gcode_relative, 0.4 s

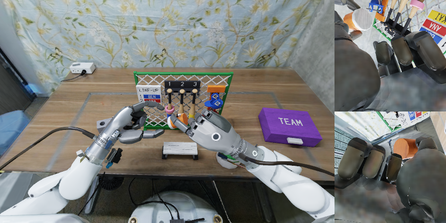R 352 -6 244, 82 51 -27, -1 -46 -89, 33, tips -54 -139 236, -54 -185 237, -22 -139 139, -2 -145 134, 13 -153 126. L 347 51 249, 11 -96 -25, 93 2 36, 55, tips -57 139 219, -60 209 220, -21 151 135, -3 156 125, 14 163 110. Camera 24 20 630, 69 2 -73, 1 -100 -2

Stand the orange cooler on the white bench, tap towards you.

T1 G91 G1 X-0.4 Y0.5 Z0.2 A0.0 B0.0 C0.0 S0.0
T2 G91 G1 X0.8 Y-7.0 Z-2.9 A-0.5 B0.0 C0.0 S55.6
